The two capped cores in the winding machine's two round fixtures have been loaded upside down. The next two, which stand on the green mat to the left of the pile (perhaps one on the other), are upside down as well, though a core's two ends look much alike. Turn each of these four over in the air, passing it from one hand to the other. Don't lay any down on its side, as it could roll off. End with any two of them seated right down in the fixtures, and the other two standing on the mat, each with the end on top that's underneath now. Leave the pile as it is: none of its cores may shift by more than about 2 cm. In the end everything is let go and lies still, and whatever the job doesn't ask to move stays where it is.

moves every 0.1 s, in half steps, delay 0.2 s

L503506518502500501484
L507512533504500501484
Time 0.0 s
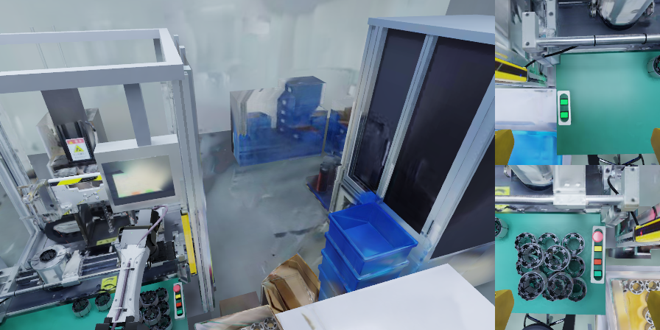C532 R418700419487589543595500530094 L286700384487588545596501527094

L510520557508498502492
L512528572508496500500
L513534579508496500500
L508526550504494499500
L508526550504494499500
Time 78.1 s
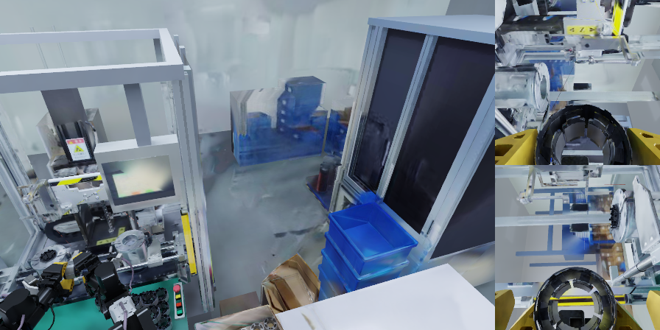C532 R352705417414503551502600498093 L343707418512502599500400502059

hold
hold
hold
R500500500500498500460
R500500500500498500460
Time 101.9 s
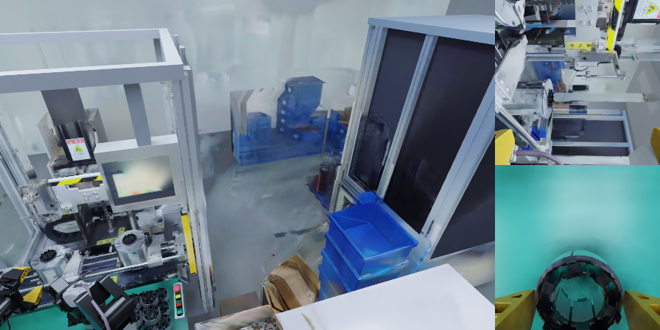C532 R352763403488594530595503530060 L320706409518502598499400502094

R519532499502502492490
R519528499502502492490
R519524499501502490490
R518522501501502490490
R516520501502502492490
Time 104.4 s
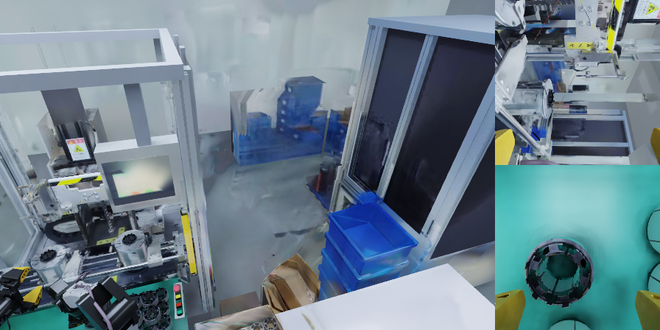C532 R358756401496595531595494529077 L320706409518502598499400502094

R478434498501500511500
R478452498503498511500
R480464496503498511500
R482466497501498511500
R482466497501498511500
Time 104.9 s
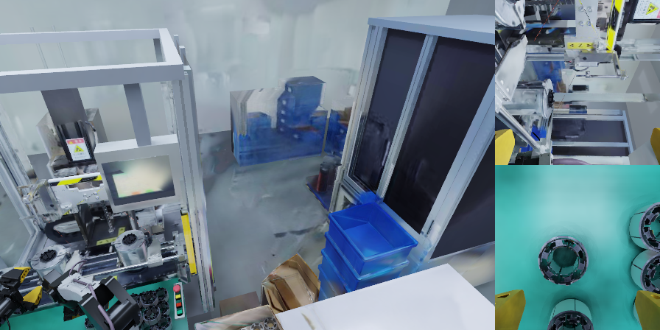C532 R357749402496595531596494528077 L320706409518502598499400502094

R482466497501498511500
R484470497501498511500
R488478497500498508500
R493486496498500506500
R497496495
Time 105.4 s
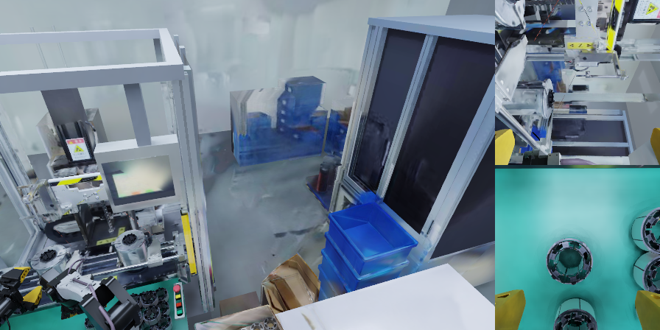C532 R355745402493594532596497529077 L320706409518502598499400502094

R499500498
hold
hold
hold
hold
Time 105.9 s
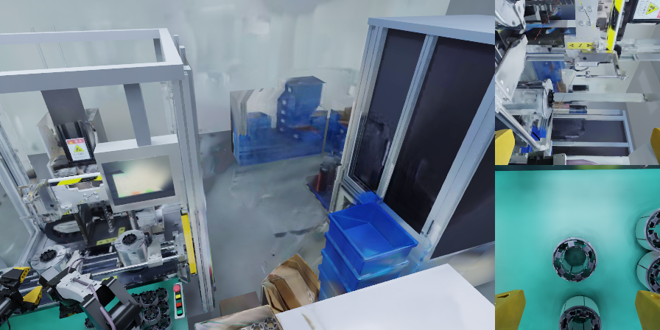C532 R355744401492595531596499529077 L320706409518502598499400502094

hold
hold
hold
hold
hold
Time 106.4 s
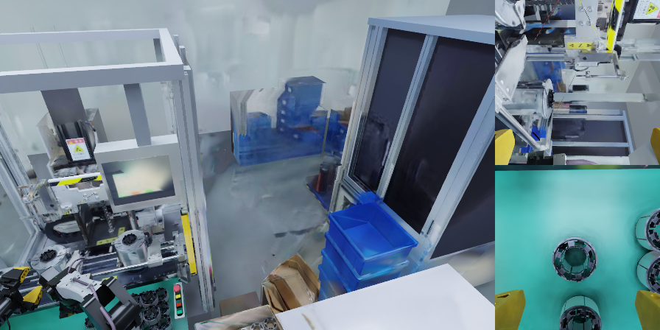C532 R355744401492595531596499529077 L320706409518502598499400502094

hold
hold
hold
hold
hold
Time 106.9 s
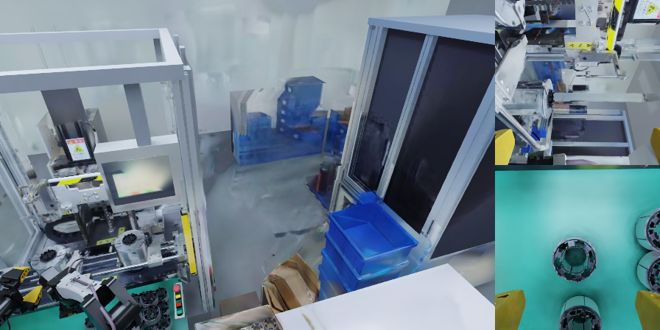C532 R355744401492595531596499529077 L320706409518502598499400502094

done
